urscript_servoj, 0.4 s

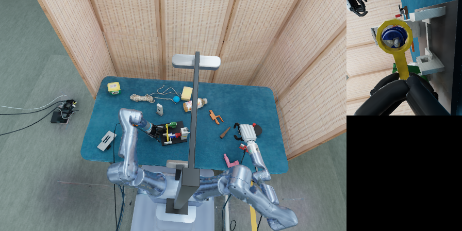R joints -25 -93 69 -104 -159 16 36, 355 -320 196, 21 70 -68, 92 9 37, 39, tips -33 97 115, -52 126 135, -52 87 95, -55 85 65, -70 83 53. L joints -85 -93 43 -56 -60 -41 -29, 393 103 61, 40 -92 -4, 16 12 -98, 16, tips 19 102 111, 43 112 135, 38 76 82, 48 74 63, 62 70 51. Camera -155 32 1297, 47 2 -88, 8 -100 2
servoj([-0.4427, -1.6174, 1.2128, -1.8207, -2.7825, 0.2726, 0.6308]) # right
rq_move(150) # right
set_thumb([-0.033, 0.097, 0.115]) # right
set_index([-0.052, 0.126, 0.135]) # right
set_middle([-0.052, 0.087, 0.095]) # right
set_ring([-0.055, 0.085, 0.065]) # right
set_little([-0.070, 0.083, 0.053]) # right
servoj([-1.4859, -1.6165, 0.7483, -0.9713, -1.0457, -0.7093, -0.5115]) # left
rq_move(212) # left
set_thumb([0.019, 0.102, 0.111]) # left
set_index([0.043, 0.112, 0.135]) # left
set_middle([0.038, 0.076, 0.082]) # left
set_ring([0.048, 0.074, 0.063]) # left
set_little([0.062, 0.070, 0.051]) # left

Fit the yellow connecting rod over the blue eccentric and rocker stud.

rq_move(136) # right
servoj([-1.4947, -1.6250, 0.7469, -0.9634, -1.0428, -0.7088, -0.5265]) # left
rq_move(255) # left
set_thumb([0.019, 0.101, 0.111]) # left
